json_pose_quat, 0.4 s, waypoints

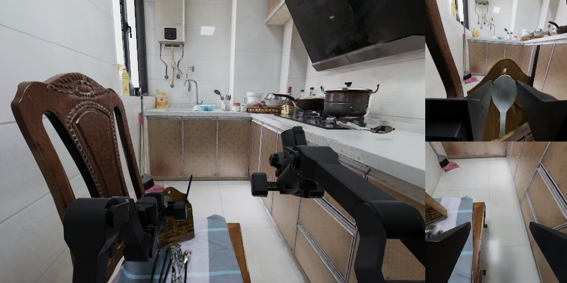R 357 -205 277, 76 0 -65, -2 -100 -2, 86. L 495 174 177, 100 -4 6, -4 -100 4, 32. Camera -217 -6 555, 98 0 -21, 0 -100 0
{"right": {"position": [0.357, -0.205, 0.277], "rotation": [0.004, -0.908, 0.013, -0.419], "gripper": 0.086}, "left": {"position": [0.495, 0.174, 0.177], "rotation": [0.029, 0.685, 0.000, 0.728], "gripper": 0.032}}

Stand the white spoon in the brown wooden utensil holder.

{"left": {"rotation": [0.027, 0.684, 0.000, 0.729], "gripper": 0.047}}
